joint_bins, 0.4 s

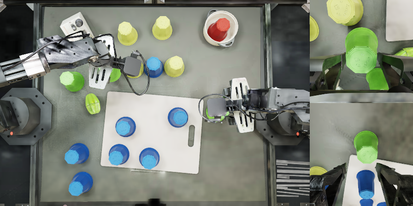R joints -9 -26 48 2 56 -16, 29 -228 118, -2 22 -97, -99 -13 -1, 54. L joints 24 3 19 2 68 35, 156 154 111, 1 -1 -100, -99 16 -1, 50. Camera 2 1 850, 5 -1 -100, 0 -100 1

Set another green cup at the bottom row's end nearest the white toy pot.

131 127 130 128 126 127 255 132 130 128 128 125 134 169
